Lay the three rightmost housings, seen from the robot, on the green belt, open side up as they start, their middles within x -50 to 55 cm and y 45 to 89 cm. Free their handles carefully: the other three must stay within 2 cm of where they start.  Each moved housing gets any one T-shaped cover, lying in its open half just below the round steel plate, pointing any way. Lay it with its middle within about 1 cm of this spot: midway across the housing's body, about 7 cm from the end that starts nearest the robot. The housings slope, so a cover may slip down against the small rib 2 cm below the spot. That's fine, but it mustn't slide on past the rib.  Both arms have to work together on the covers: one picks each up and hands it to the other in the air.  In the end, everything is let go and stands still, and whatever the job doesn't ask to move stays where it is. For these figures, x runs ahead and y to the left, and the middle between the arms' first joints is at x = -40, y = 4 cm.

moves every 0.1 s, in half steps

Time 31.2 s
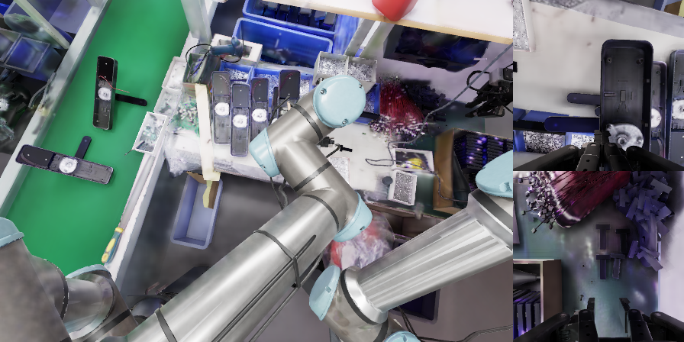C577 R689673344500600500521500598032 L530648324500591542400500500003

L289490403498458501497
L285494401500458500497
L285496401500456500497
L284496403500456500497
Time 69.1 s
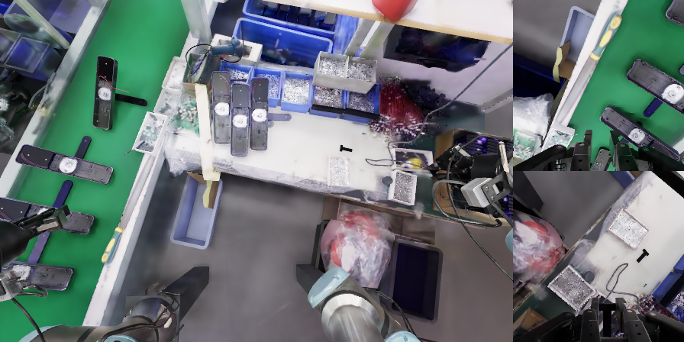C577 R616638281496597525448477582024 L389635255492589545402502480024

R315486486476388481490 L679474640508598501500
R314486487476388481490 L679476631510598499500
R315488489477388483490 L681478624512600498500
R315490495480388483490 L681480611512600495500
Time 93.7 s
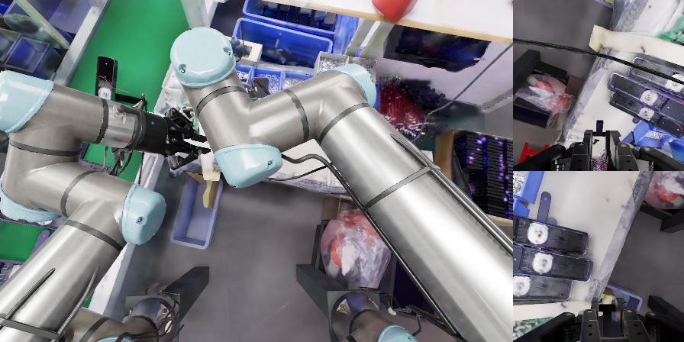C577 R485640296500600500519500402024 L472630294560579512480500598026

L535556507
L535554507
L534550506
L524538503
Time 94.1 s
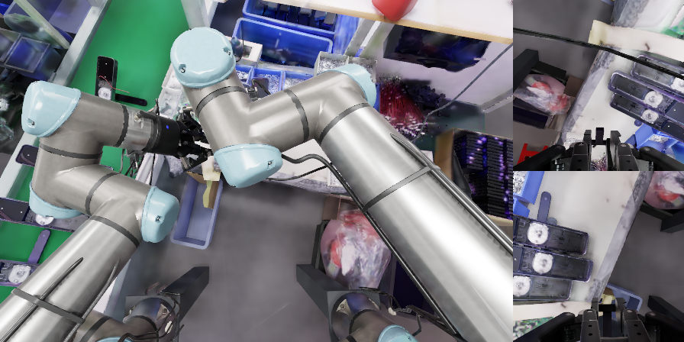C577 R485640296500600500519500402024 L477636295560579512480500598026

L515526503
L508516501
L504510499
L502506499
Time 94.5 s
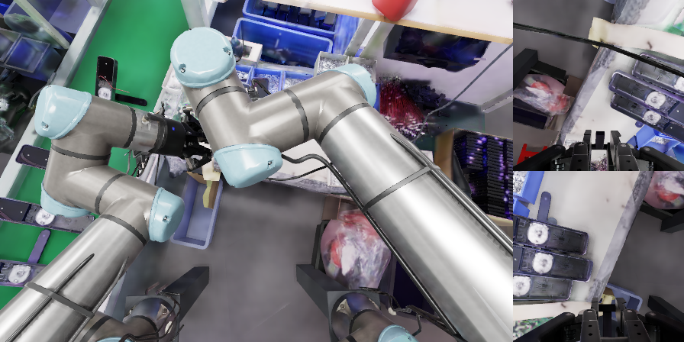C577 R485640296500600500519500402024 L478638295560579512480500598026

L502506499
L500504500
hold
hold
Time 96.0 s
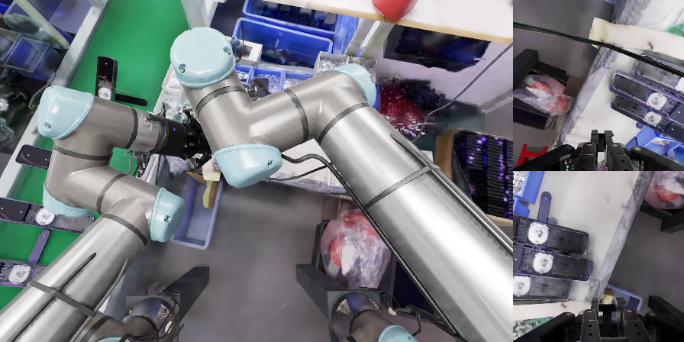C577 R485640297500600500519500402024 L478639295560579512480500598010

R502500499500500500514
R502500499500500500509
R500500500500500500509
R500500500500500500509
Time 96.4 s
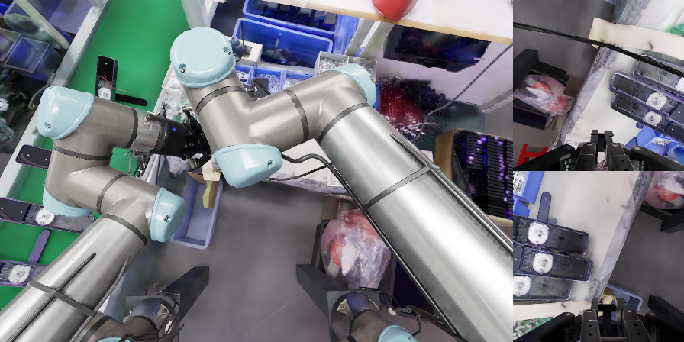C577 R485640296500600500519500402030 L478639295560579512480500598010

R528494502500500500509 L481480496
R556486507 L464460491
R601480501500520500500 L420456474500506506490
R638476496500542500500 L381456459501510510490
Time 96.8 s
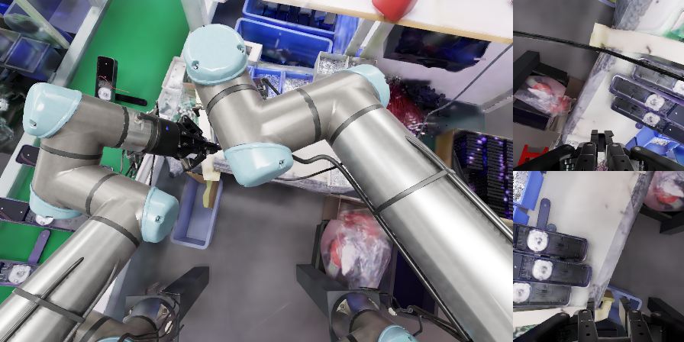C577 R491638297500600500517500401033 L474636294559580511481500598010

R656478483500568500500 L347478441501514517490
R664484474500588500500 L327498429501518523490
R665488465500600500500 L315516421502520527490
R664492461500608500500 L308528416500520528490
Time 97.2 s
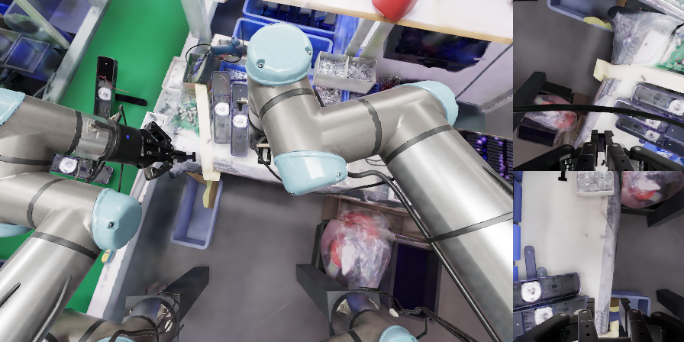C577 R510636294500600500484500401033 L454635287553585508488498599010

R662494459502612499500 L306534413500520528490
R661494458502614499500 L304536412499522530490
R661494458502614499500 L303536410499522530490
R663494457502614499500 L303538410500522531490
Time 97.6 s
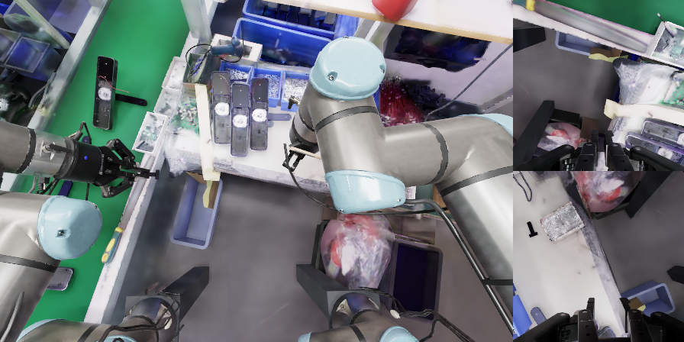C577 R530636289500600500441500419033 L430640276542591504497497600010

R663494457500614500500 L303538410500522531490
R661494455500614500500 L303538410500522531490
R655498460500614500500 L303538410500522531490
R648502464500614500500 L304536412499522530490
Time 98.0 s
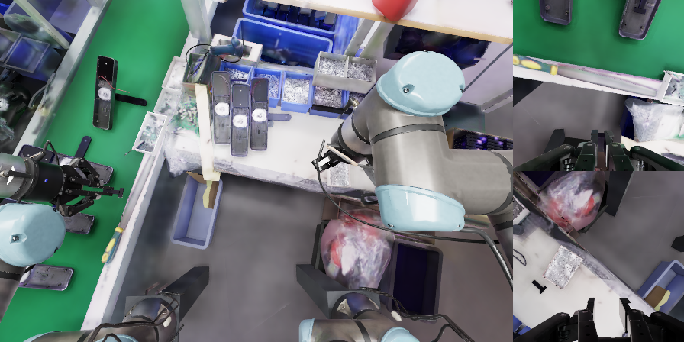C577 R549635284500600500410500456033 L407644266530595501506497600010

R634508473500614500500 L304538412499522530490
R624514482500614500500 L304538412499520530490
R605524494502616499500 L307552417500520528490
R590532505502616499500 L309566423499518527490
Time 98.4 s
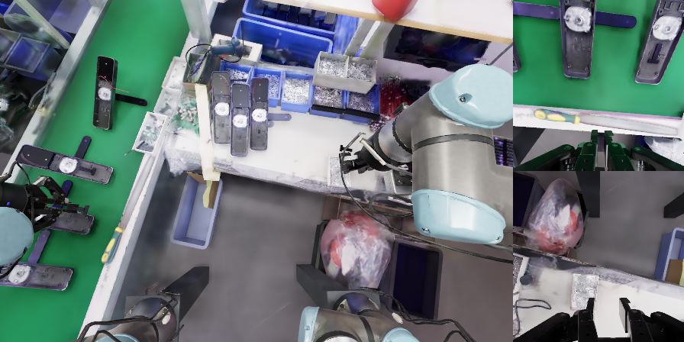C577 R564637281500600499400500502033 L383649256518598499515498599010

R571542519502616499500 L325594442500516521490
R556548529502614499500 L338616457499512517490
R541558539500614500500 L369620475499508511490
R530562545500614500500 L397618487501504507490
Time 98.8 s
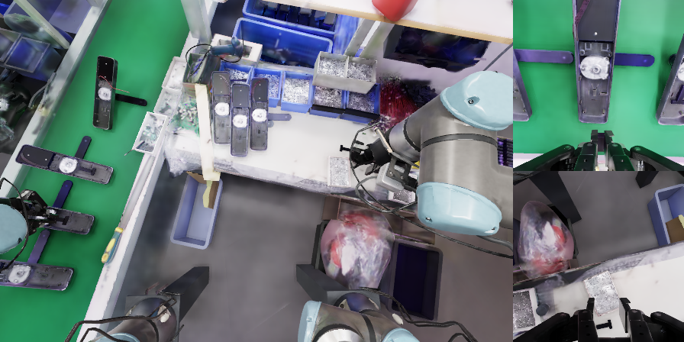C577 R572642284500600500412500548033 L363662251510599498521500598010

R523566549500614500500 L432586494
R518568553500616500500 L459558498
R517570554500616500500 L477532498
R515570555502616499500 L489516499
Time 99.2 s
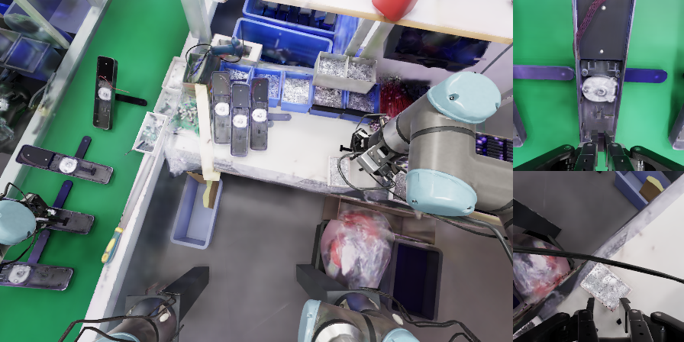C577 R574649290500600499440501580033 L357670250509600498522500598010

R515572555502614499500 L496508498
R515572555502614499500 L497504500
R519576568500612500500
R522580581500610500500
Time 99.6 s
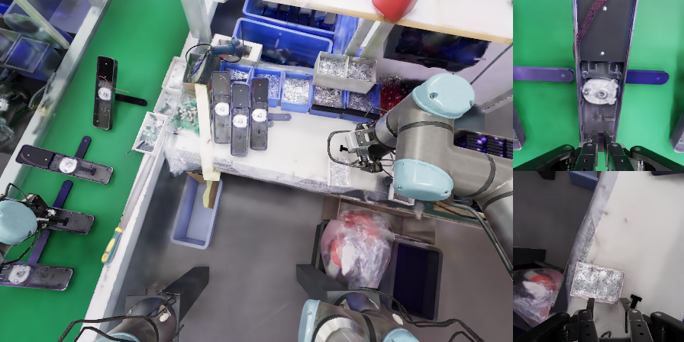C577 R576659297500600500490501599033 L356671250509600498521500598010

R525596607500584500500
R531612629503558500500
R525620607502534499500
R518624579502516499500
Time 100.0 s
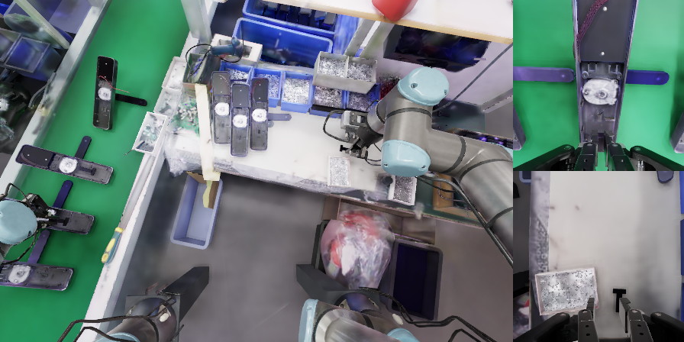C577 R579671310500600500518500598033 L356671250509600498521500598010

R512594548500508500500
R506564526
R503536513
R502516509
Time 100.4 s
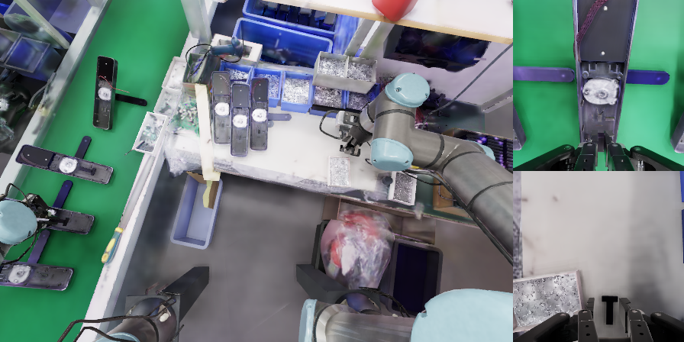C577 R580681314500600499520501598033 L356671250509600498521500598010

R501508504
R501502504
hold
hold
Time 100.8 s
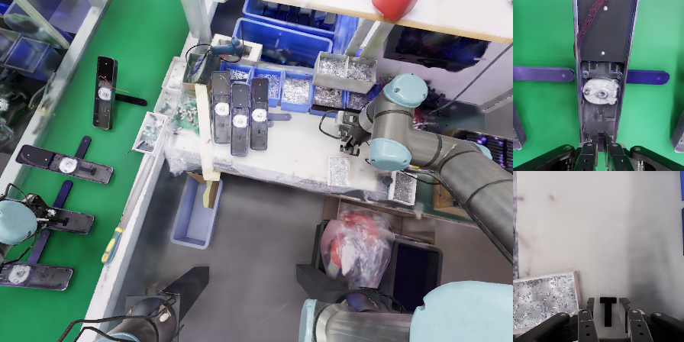C577 R580682315500600500520500598033 L356671250509600498521500598010

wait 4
R504514502 L490518501
R508532504 L481536503
R510546505 L477550504
R508556504 L473558502
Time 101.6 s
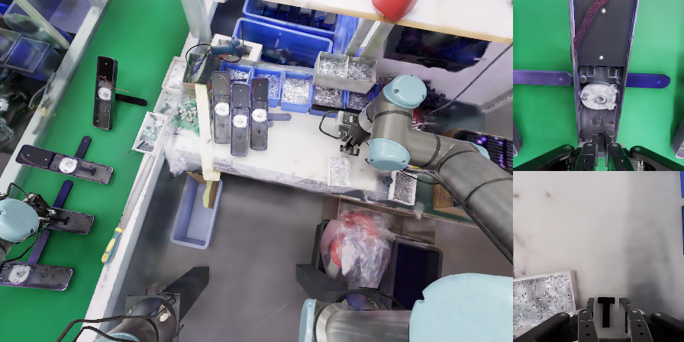C577 R581684315500600500521500598033 L355674251509600499522499598010

R506546500 L480546501
R503532500 L486532499
R502520499 L493520498
R502512499 L497512497
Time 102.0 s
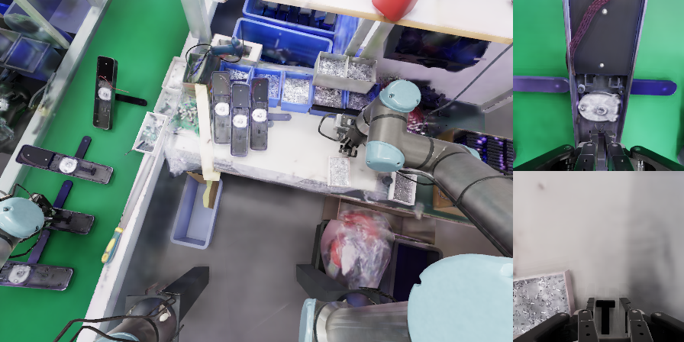C577 R581688316500600500521500598033 L353678251509600499522499598010

R500508497 L499508496
R500506497 L499506496
R499506498
hold
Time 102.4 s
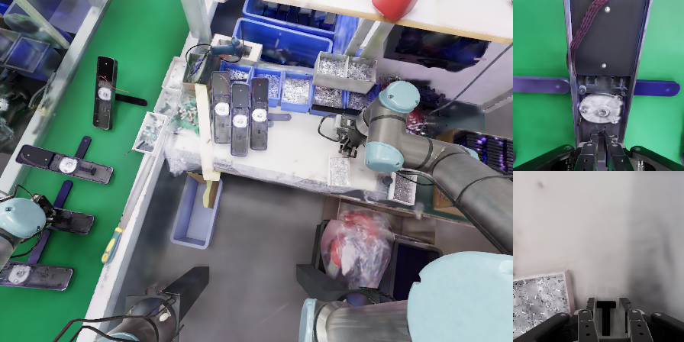C577 R581688315500600500521500598033 L353679251509600498521500598010

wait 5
R500500500
R500502500 L498500501500502500490
R500504500 L497502503
R501506502 L497504503
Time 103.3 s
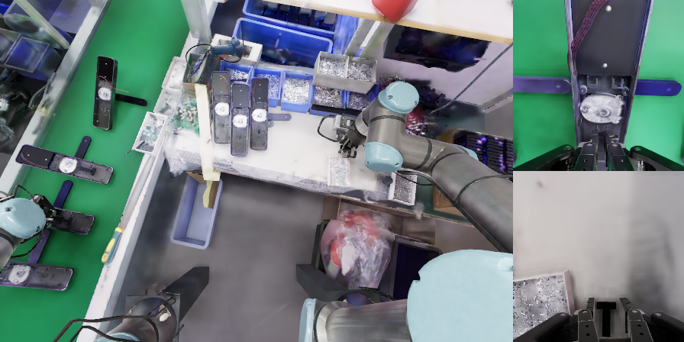C577 R581689315500600500521500598033 L353679251509600498522500598010

R500508500 L495506504
R500508500 L497506503
R500506500 L497506503
R500504500 L497504503
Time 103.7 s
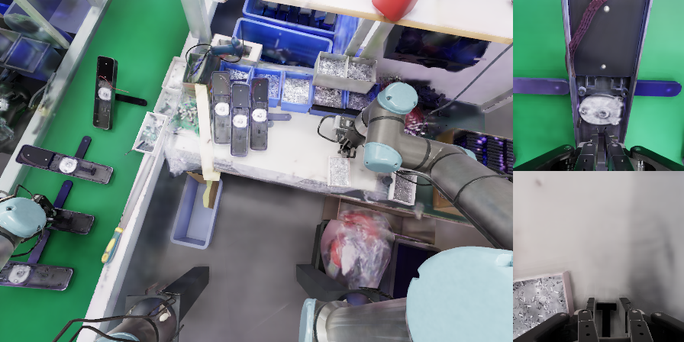C577 R581690316500600500521500598033 L352680251509600498522500597010

L497502503
hold
L498502501500500500514
L498502501500500500508
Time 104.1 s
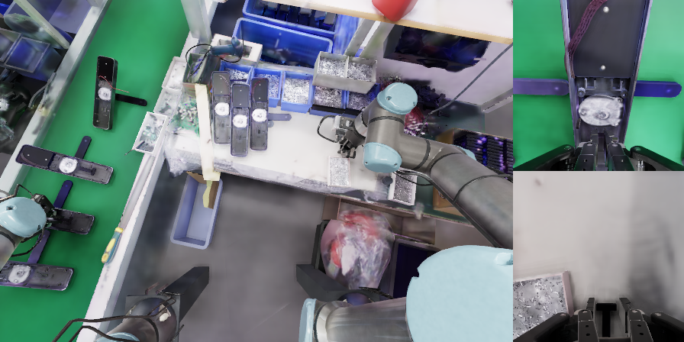C577 R581690316500600500521500598033 L352680251509600498522500597010

L500502500500500500508
L500500500500500500508
L500500500500500500506
hold
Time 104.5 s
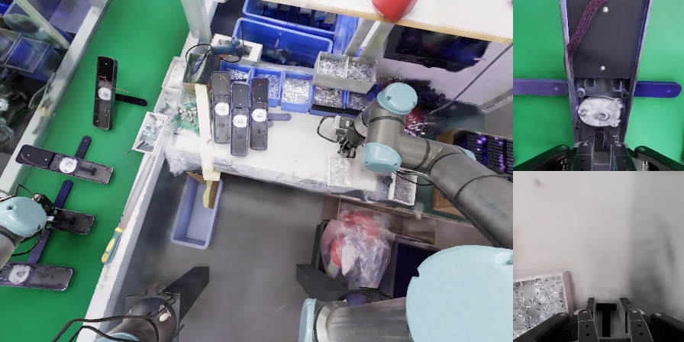C577 R581690316500600500521500598033 L352680251509600498522500597018

L500492500
L497484500
L502458499
L506432498
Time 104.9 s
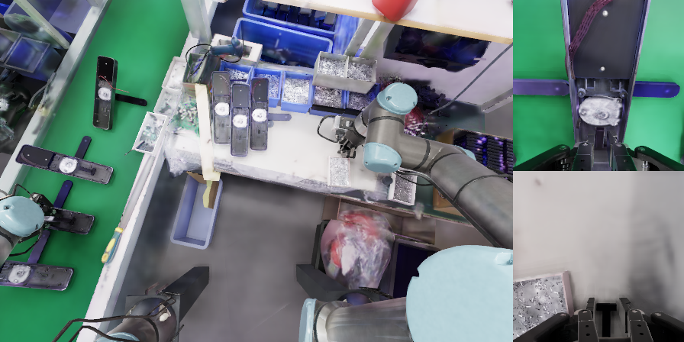C577 R581690316500600500521500598033 L352678251509600498522500597018

L539408490
L571390485
L568412484
L553436489
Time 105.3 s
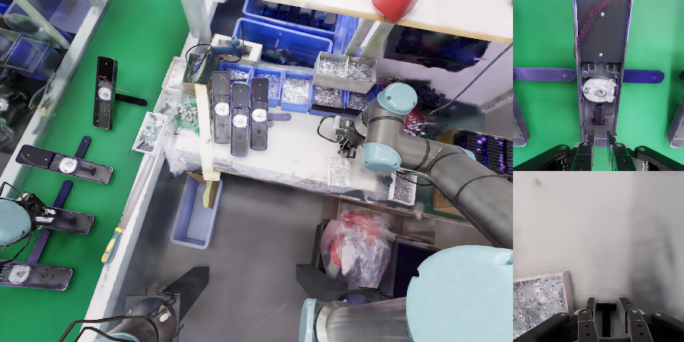C577 R581690316500600500521500598033 L357668250509600498522500597018

L533466490
L519484494
L510492497
L507496496
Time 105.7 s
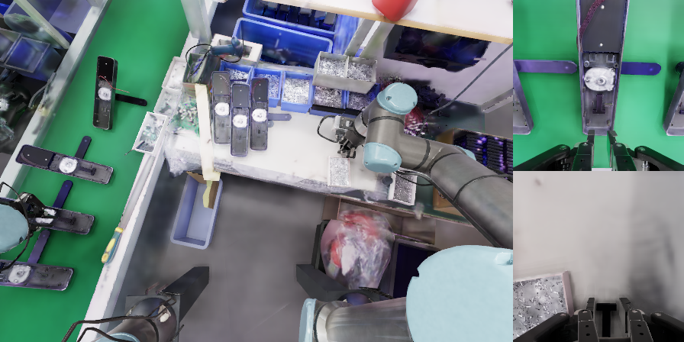C577 R581690316500600500521500598033 L360664249509600498522500597018

L503498497
L502500499
hold
hold
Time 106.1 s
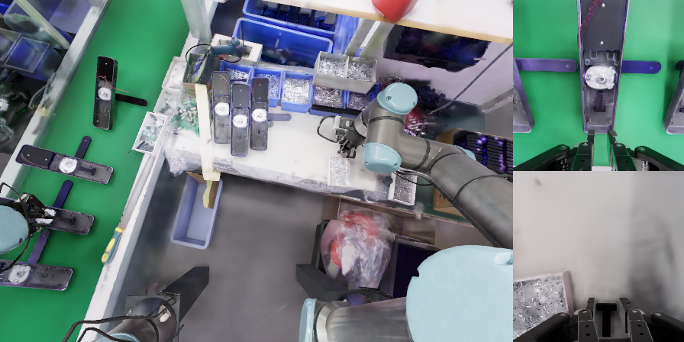C577 R581690315500600500521500598033 L361663249509600498522500597018

R500500500500498500467
R500500500500498500467
R500500500500498500467
hold
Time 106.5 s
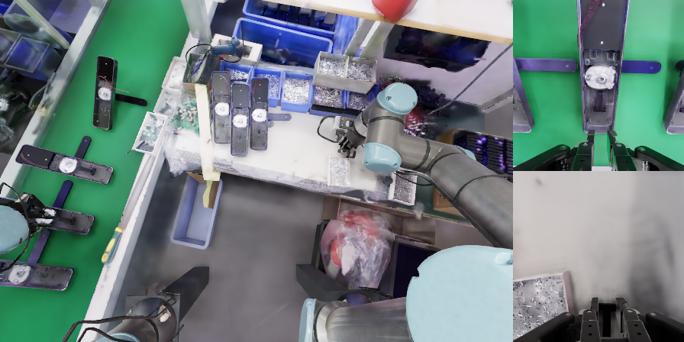C577 R581690315500600500520500598024 L361663249509600498522500597018

R500500500500500500475
R500500500500500500476
R500492500500500500476
R500482500
R503462495
R505444490
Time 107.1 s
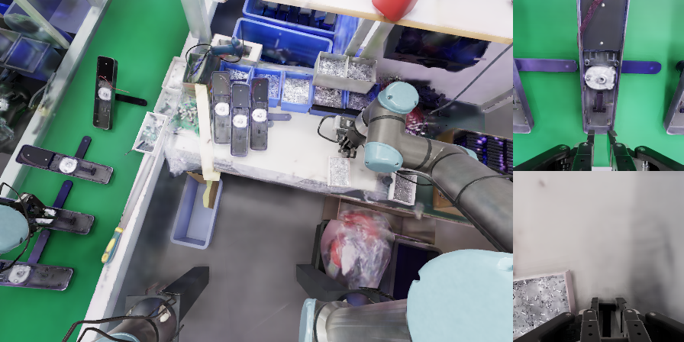C577 R581689315500600499520501598024 L361664249509600498522500597018

R505450490
R505462493
R503476497
R502488499
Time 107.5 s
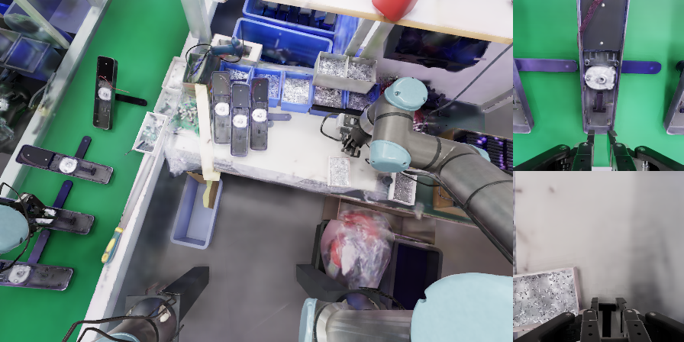C577 R581684314500600499520501598024 L361664249509600498522500597018

R501494502
R501496502
hold
hold
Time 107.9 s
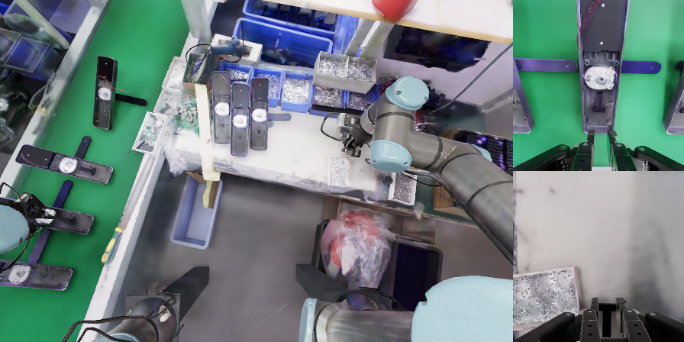C577 R581683314500600499520501598024 L361663249509600498522500597018

hold
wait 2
R500472497 L514476501500500500508
R499442496 L528452502500500500508
R491406458 L553412507500500500508
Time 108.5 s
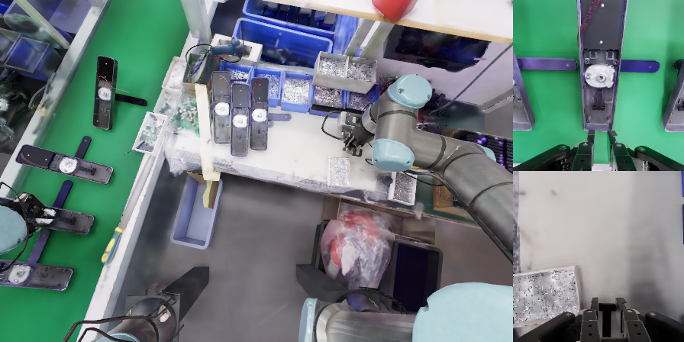C577 R581680314500600500520500598024 L362661249509600498522500597019

R481378422501498502490 L574378510499500498508
R455384410500472500490 L605362521499496496505
R431400406500446500490 L628356530499494490500
R412426430500420500490 L652378544500490484500
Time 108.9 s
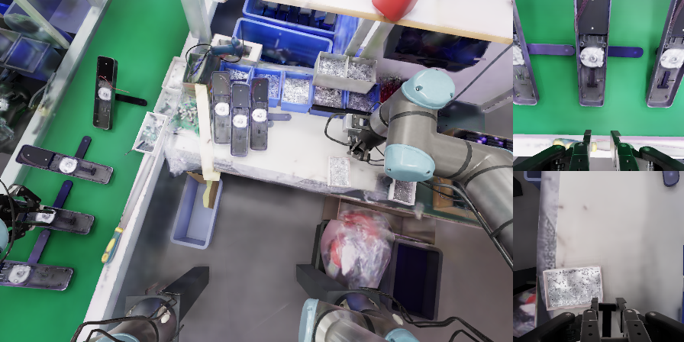C577 R577666305500600500510500599024 L373646252511599498521500598026

R400446451500402500490 L673398555500486479500
R395460469500392500490 L686430568499482474500
R394468480500388500490 L695452576498478470500
R392470487500386500490 L699468580498478467500
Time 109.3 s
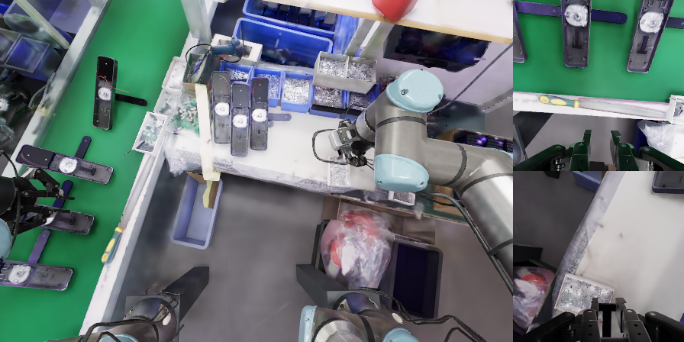C577 R567661300500600500474500596024 L392636258519598499515498599026

R391470492500384500490 L702478583498476467500
R391472492500384500490 L703484588499476464500
R391472492500382500490 L703486588499476464500
R391472492500382500490 L703488588499476464500
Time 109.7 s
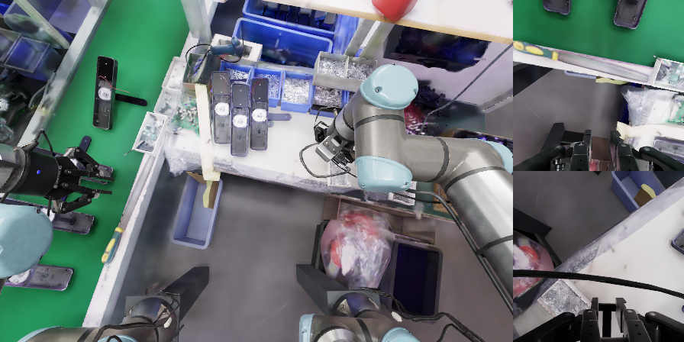C577 R552657300500600500427500569024 L419633270534594502503497600026

R391472492500382500490 L703490588499476464500
R391472492500384500490 L703490588497476466500
R391474492500384500490 L704492586497476466500
R391474492499384498490 L701492586497476466500
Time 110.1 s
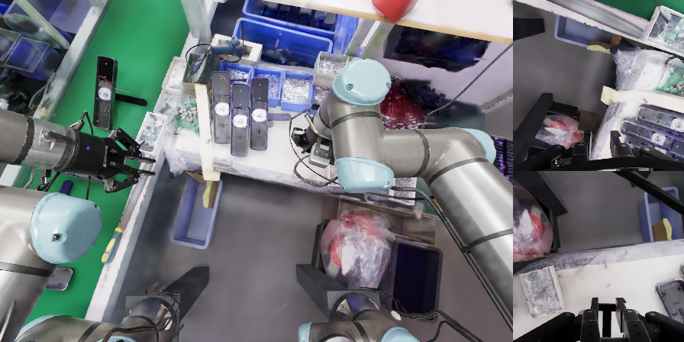C577 R541654299500600501405500532024 L440632280546589506494497600026

R390474494499384498490 L700492585497476466500
R390474494499382498490 L678492574498480470500
R391474492500382500490 L654494564498482473500
R391474492500382500490 L608496544499488480500
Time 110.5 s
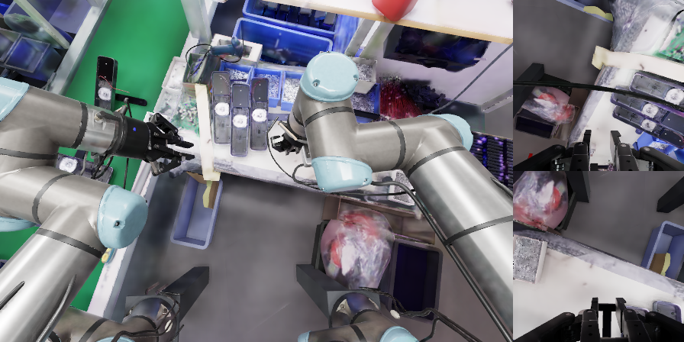C577 R528650298500600500401500484024 L463631290556582510484499599026

R391474492500382500490 L570498527500492487500
R391474492500384500490 L539500515499496493500
R391474492499384498490 L519500507
R391474492499384498490 L510502502
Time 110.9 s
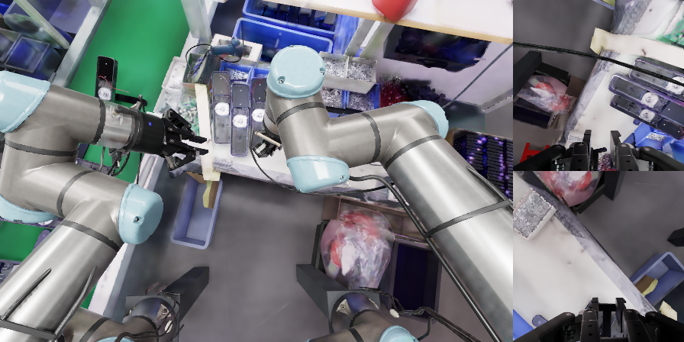C577 R513646298500600501424500434024 L471630293560579512481500598026

R391474492499384498490 L506502500
R391474492500382500490
R391474492500382500490
R391474492500384500490
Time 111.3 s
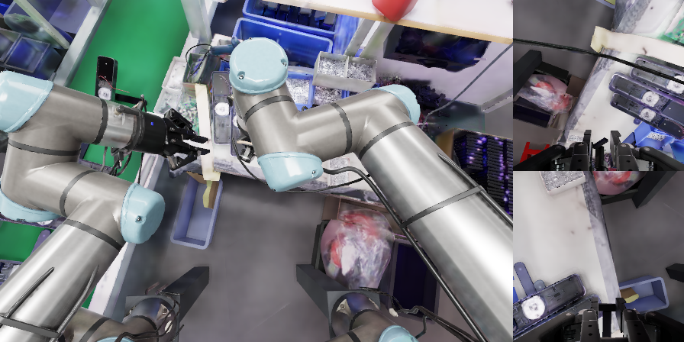C577 R501643297500600501464501407024 L472630294561579512481501598026

R391476492500384500490
R405478494499400498490
R418482493499414498490
R444488495499440498490
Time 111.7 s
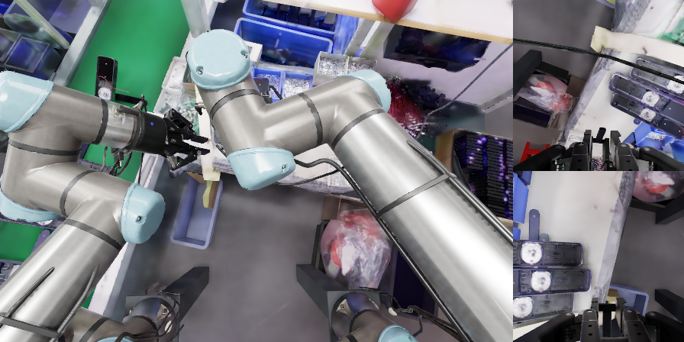C577 R489640296500600501507501400024 L472630294561579512481501598026

R463494497500462500490
R479498497500478500490
R490502498500490500490
R493502498
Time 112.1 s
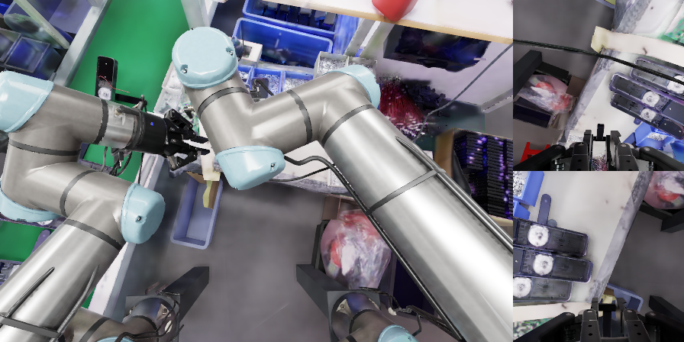C577 R486639296500600501519501402024 L472630293560579511481501598026

R496504498
R497504500
hold
hold
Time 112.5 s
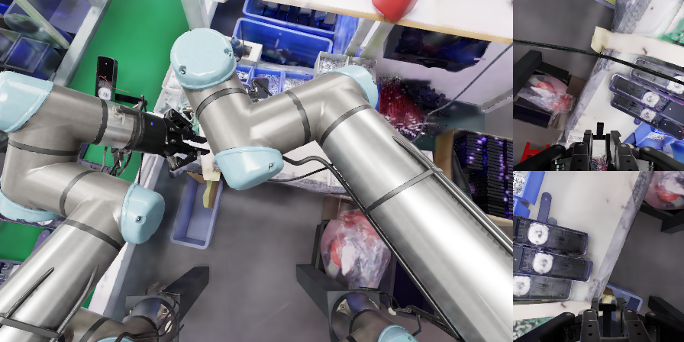C577 R485639296500600501519501402024 L471630293560579511481501598026

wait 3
L511512504
L522526505
L535538507503502500500
L541548508
L541548508
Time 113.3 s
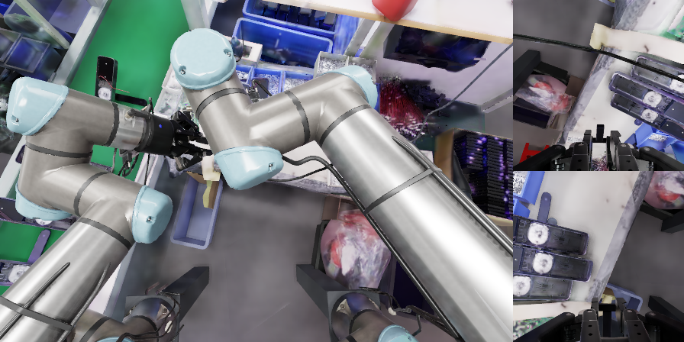C577 R485639296500600501519501402024 L474633294560579512481500598026

L536544506
L527532504
L518522503
L511514501
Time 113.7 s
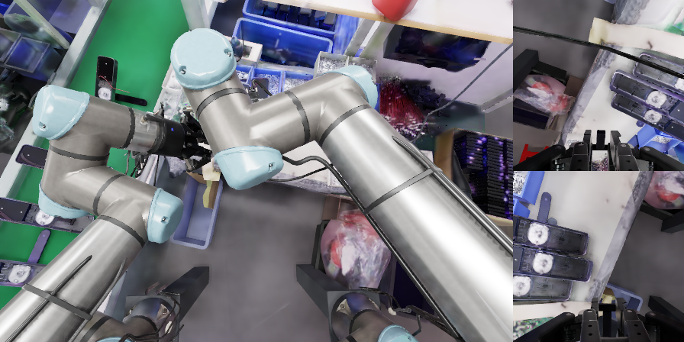C577 R485639296500600501519501402024 L478638295560579512481499598026

L506508500
L504504502
L503502500
hold
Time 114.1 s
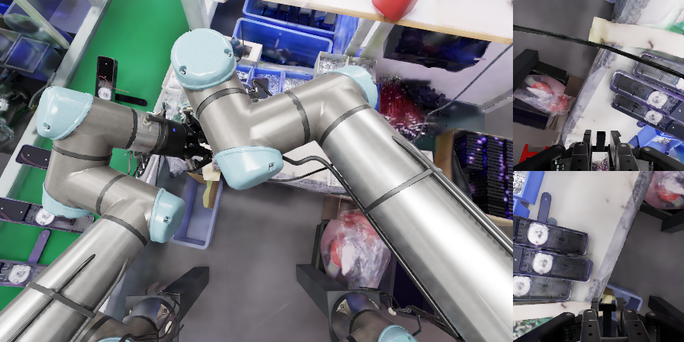C577 R485639296500600501519500402024 L478639295560579512481499598026

hold
L500500500500500500474
L500500500500500500474
L500500500500500500474
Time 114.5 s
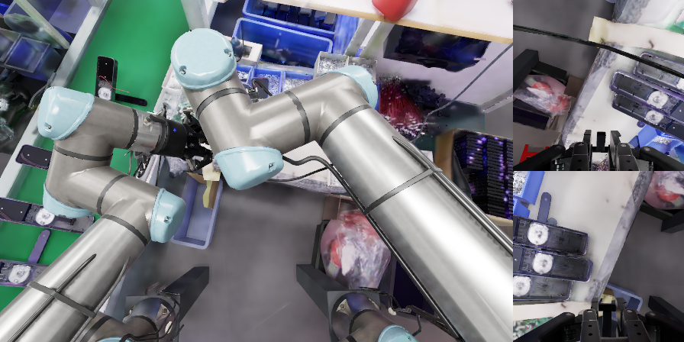C577 R485639296500600501519501402024 L479639295560579512481499598026

hold
L500500500500500500482
L500500500500500500490
L500500500500500500490
L500500500500500500490
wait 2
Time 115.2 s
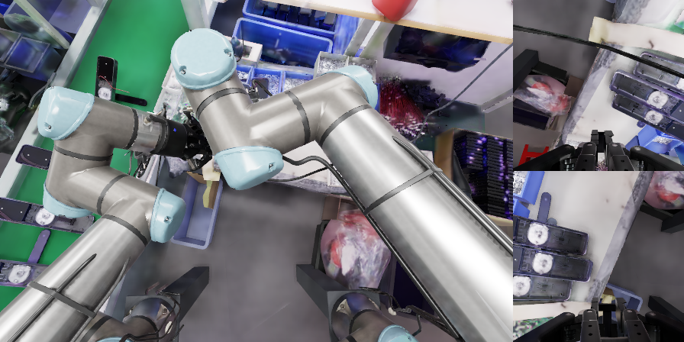C577 R485639296500600500519500402024 L479639295560579512481499598010

R500500500500500500514
R500500500500500500509
R500500500500500500509
R500500500500500500509
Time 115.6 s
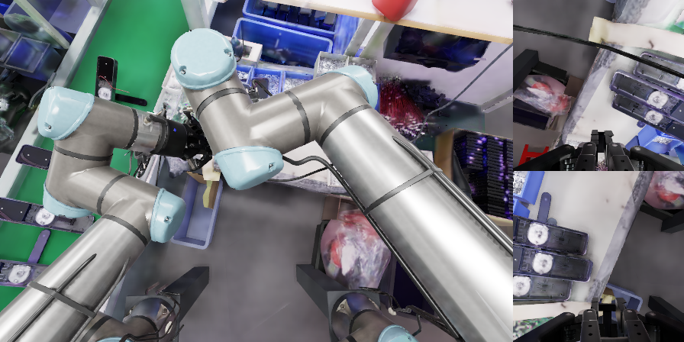C577 R485639296500600500519500402030 L479639295560579512481499598010

R528492502500500500509 L483480496
R558484506 L464460491
R600468497500510500500 L423456465500504506490
R632458488500520500500 L387456441501506510490
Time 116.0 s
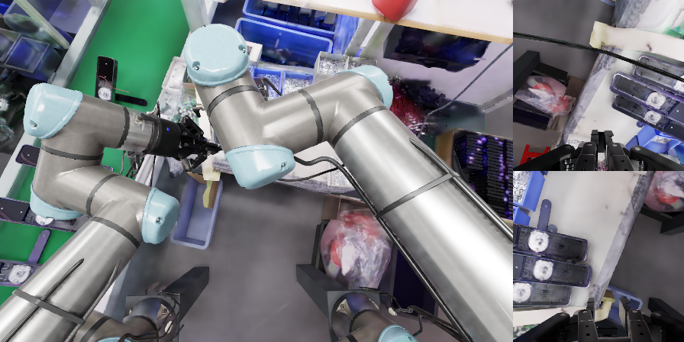C577 R490638296500600501519501402033 L476637294560579512482500598010

R653446470500536500500 L361476413501510517490
R664440455500548500500 L343494392500514521490
R669436443500558500500 L334514378501514526490
R668436436500564500500 L329522372499516527490
